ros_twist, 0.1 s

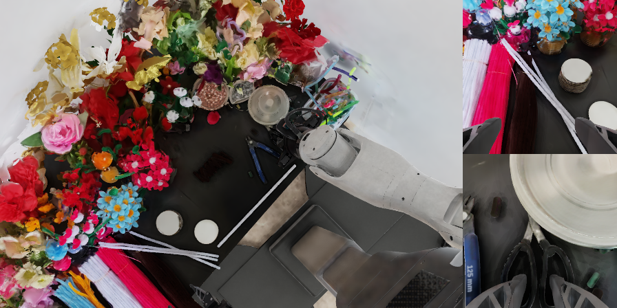R 294 -151 12, 39 3 -92, 8 -100 0, 22. L 223 283 164, 70 -7 -72, -9 -100 0, 61. Camera 305 36 1269, 5 -5 -100, -75 -67 0

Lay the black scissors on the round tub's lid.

right_twist: {linear: {x: -0.003, y: -0.001, z: 0.001}, angular: {x: 0.00, y: 0.00, z: 0.00}}
right_gripper: {position: 0.000}
left_twist: {linear: {x: 0.000, y: 0.000, z: 0.000}, angular: {x: 0.00, y: 0.00, z: 0.00}}
left_gripper: {position: 0.062}
